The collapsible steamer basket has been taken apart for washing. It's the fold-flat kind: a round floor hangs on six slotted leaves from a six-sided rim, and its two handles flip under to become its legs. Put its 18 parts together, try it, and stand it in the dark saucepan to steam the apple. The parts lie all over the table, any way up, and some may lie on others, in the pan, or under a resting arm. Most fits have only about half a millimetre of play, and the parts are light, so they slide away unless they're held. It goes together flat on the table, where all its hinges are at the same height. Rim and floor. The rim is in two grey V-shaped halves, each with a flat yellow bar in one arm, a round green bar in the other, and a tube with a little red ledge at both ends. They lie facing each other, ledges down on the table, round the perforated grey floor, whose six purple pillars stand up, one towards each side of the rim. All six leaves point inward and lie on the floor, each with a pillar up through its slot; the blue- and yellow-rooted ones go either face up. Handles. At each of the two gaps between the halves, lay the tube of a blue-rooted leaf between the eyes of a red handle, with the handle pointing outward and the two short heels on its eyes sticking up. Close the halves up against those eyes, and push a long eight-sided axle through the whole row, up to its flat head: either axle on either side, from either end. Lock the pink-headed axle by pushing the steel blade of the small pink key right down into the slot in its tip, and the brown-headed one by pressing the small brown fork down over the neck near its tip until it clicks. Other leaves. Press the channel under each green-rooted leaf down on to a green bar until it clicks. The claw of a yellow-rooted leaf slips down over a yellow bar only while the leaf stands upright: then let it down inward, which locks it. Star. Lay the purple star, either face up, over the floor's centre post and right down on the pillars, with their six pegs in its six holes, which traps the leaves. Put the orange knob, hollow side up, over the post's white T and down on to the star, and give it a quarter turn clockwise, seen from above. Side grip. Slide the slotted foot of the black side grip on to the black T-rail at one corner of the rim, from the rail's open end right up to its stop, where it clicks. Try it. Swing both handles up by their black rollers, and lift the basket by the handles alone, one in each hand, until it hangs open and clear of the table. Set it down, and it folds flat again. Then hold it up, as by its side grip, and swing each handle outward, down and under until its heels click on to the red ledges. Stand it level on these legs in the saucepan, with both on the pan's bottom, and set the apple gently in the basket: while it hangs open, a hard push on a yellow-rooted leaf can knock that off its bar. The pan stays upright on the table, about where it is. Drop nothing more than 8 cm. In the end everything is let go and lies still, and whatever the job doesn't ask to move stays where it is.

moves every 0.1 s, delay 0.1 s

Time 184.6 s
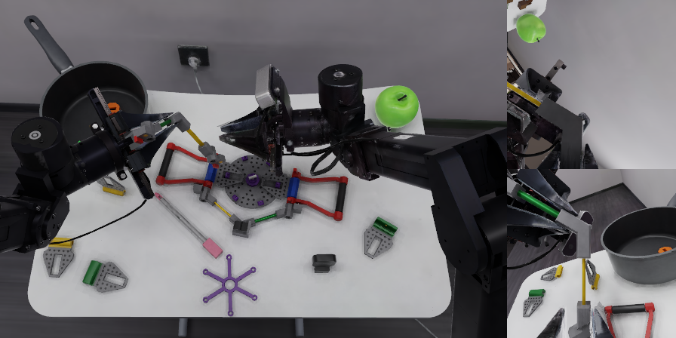C565 R488667342401516499505532594016 L471658344579514560454449573012

L501495499
L501495499
L501495499
L501495500
L501495500
L501496500
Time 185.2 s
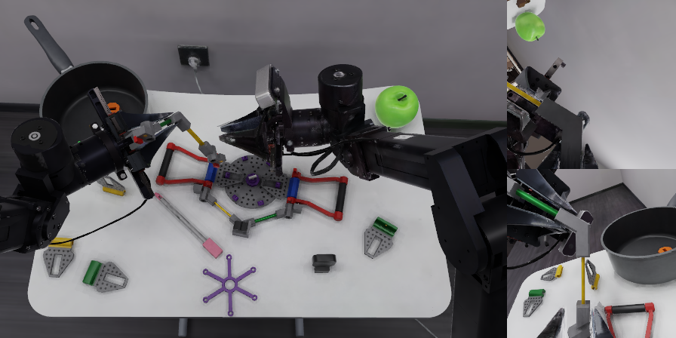C565 R488667342401516499505532594016 L471658344579513560454449573012

L500496500
L500496500
L501496500
L501496500
L500496500
L500496500
L501496500
L501496500
L500496500
L500496500
L501496500
L501496500
L500496500
L500496500
L501496500
R491502500 L501496500
R484504500 L500496500
R482505501 L500496500
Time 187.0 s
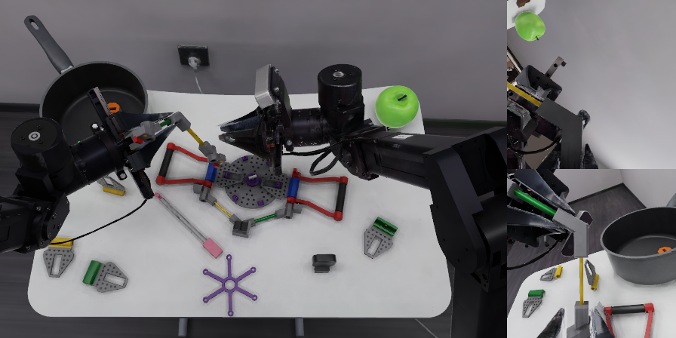C565 R487668342401516499504533594016 L471658344579513560454449573012

R485504501 L501496500
R489502503 L501496500
R491501503 L500496500
R492501503 L500496500
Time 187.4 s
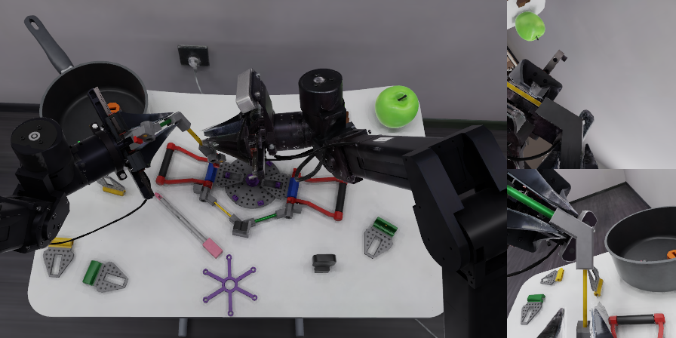C565 R481669342401516498504533594016 L471658344579513560454449573012

R493501503 L501496500
R492501502 L501496500
R492501502 L500496500
R493501503 L500496500
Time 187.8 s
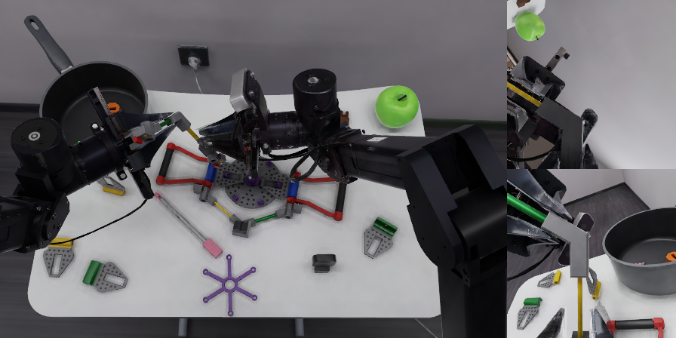C565 R479670342401516499504533594016 L471658344579513560454449573012

R496501503 L501496500
R498500502 L501496500
R499500502 L500496500
R499500502 L500496500
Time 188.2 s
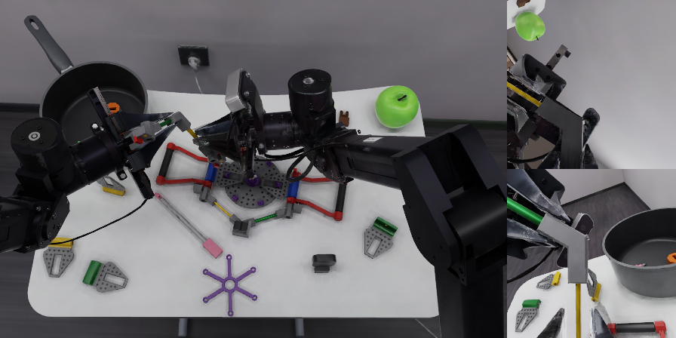C565 R478670342401516499504533594016 L471658344579513560454449573012

R499500502500501500484 L501496500
R499500502500501500484 L501496500
R499500502501501500494 L500496500
L500496500
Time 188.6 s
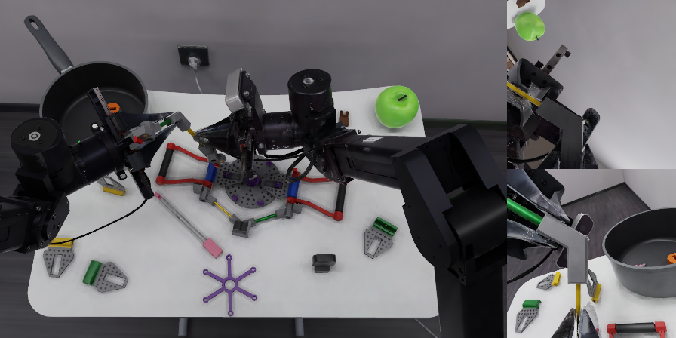C565 R478670342401516499504533594003 L471658344579513560454449573012

L501496500
R499500502 L501496500
L500496500
L500496500
L501496500
L501496500
L500496500
L500496500
L500496500
L500496500
L500496500
L501497500
L501497500
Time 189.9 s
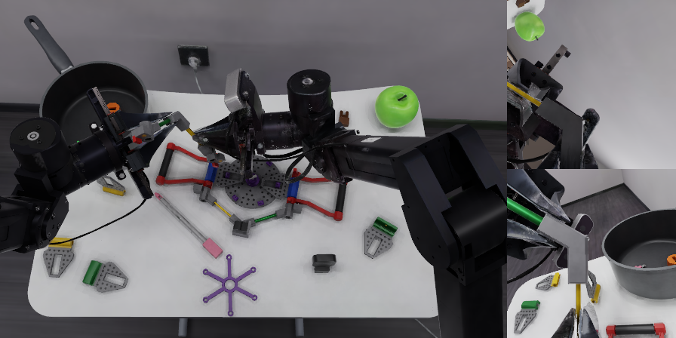C565 R478670342401515499504532595003 L470658344579513560454449572012

L501497500
L501497500
L501497500
L501498500
L501498500
L501498500
L501498500
L501498500
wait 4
L500498500500501500514
L500498500500501500510
L500499500500501500506
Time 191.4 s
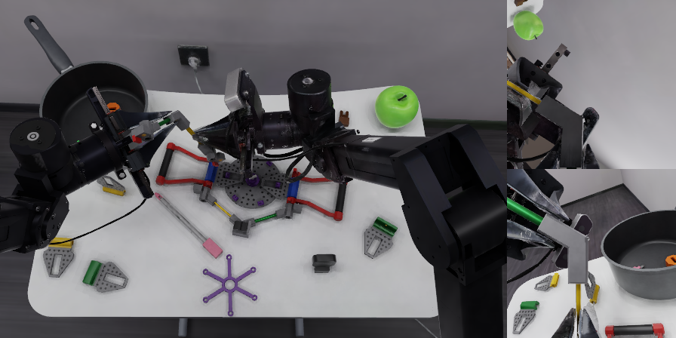C565 R478670343401516501507532594003 L471656344580511559454448572021

R500498497 L498506500
R500498497 L498507500498499502500
R500498497 L498508500497499502500
R500498497 L493508497497499502500
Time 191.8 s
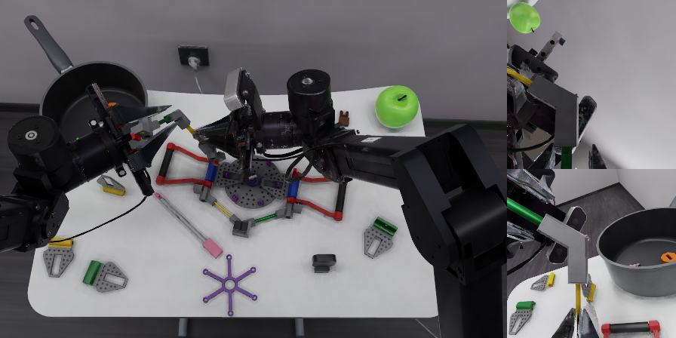C565 R478670343401517501507532594003 L471655344580510559454447571021

R500498497 L489507495497499502500
R500498497 L488508494497499502500
R500498497 L489509495496499502500
R500498498 L490509495496499502500
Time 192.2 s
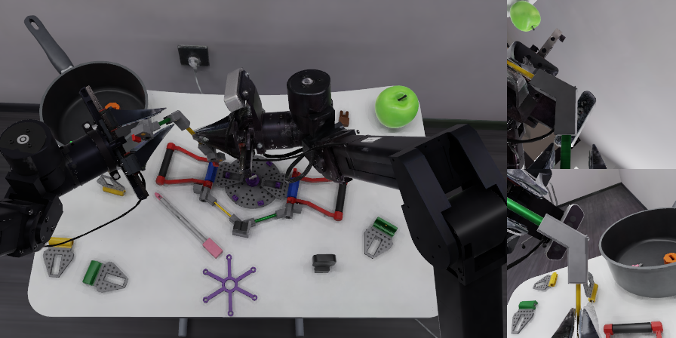C565 R478670343401516500505533594003 L469654342580509559454447571021

R500499500 L491509495496499502500
L491509495496499502500
R499498500 L491509495497499502500
R499498500 L493509497497499502500
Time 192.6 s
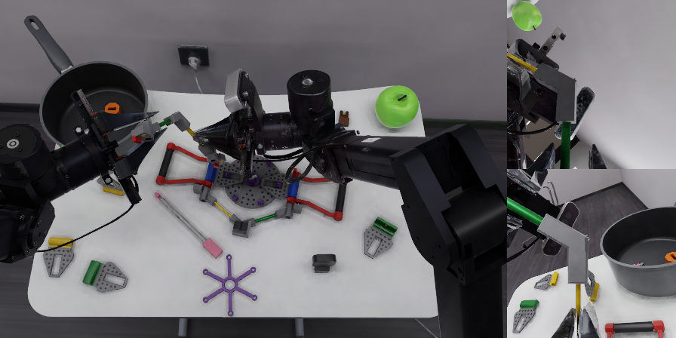C565 R478670343401516500505533594003 L466654340580510559453448571021

R500498500 L496510499497500502500
R500498500 L497509500497500502500
R500498500 L497509500497499502500
R500498500 L497509501497499502500
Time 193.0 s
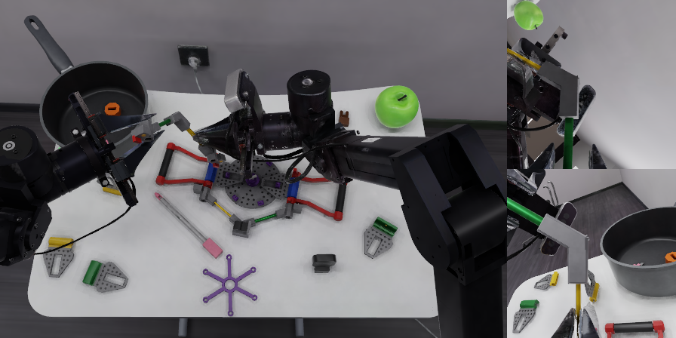C565 R478670343401516500505533594003 L466654340580510559454448572021

R500498500 L497509501497499502500
R500498500 L497509501497499502500
L497509501497499502500
L497509501497499502500
L497508501498499502500
L498505500
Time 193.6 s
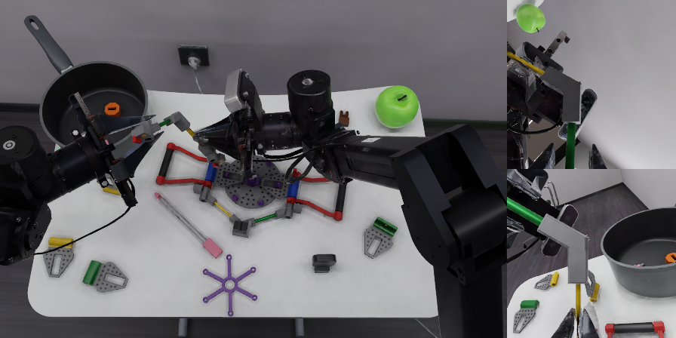C565 R478670342401516500505533594003 L466655340580512559454449572021

L499503500
L499502500
L499502500
L499502500
L499502500
L499502500
L499502500
L499502500
L499502500
L499502500
hold
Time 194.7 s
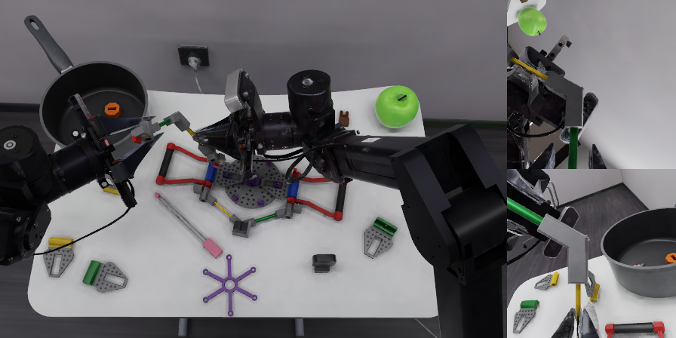C565 R478670342401516500505533594003 L465656340580512559454449573021

hold
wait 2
L488498492
L476497483
L483497486
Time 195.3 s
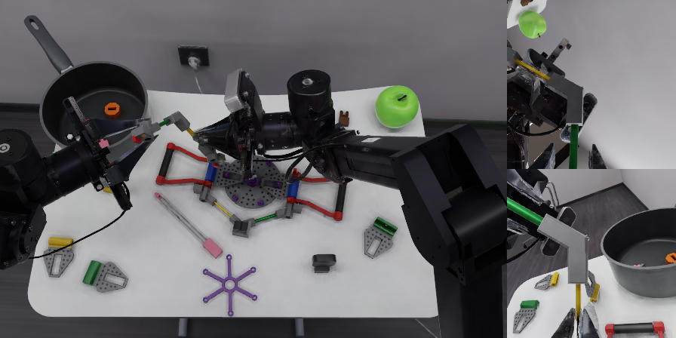C565 R478670342401516500505533594003 L460656337578513561453449572021

R501500507499503496498 L501503499497501503500
R503501514498507493498 L512508510494500507500
R507508522497512489498 L517517515492499513500
R510515525497515486498 L519527515490498516500
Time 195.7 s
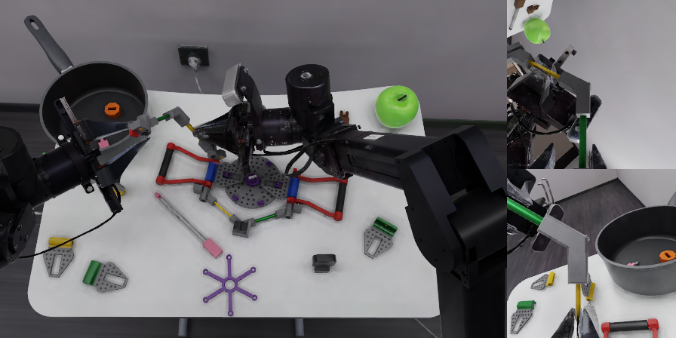C565 R478670346403522505512534593003 L462657340577522560457449574021

R514521524496515484498 L518533510489499518500
R517522523497515483498 L516533506490500519500
R520523520497513482498 L514531502492502520507
R522525519497513481498 L516529498493504519507
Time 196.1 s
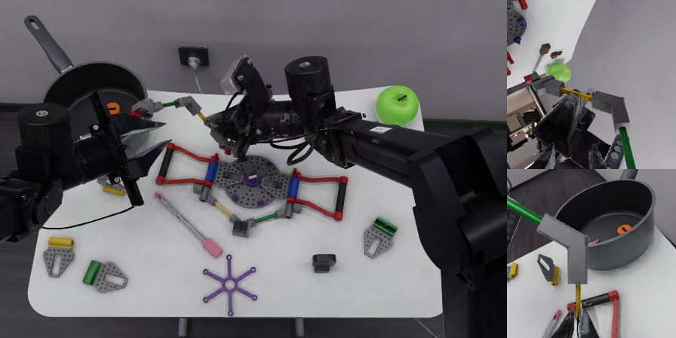C565 R483677354411541520535532588002 L469669343569547555469450581023

R523524513496511480499 L512529495493504519500
R526523512497510480499 L510528493493504520500
R528522509497509480499 L509526491494505520500
R530522506497508479499 L508524490494506519500
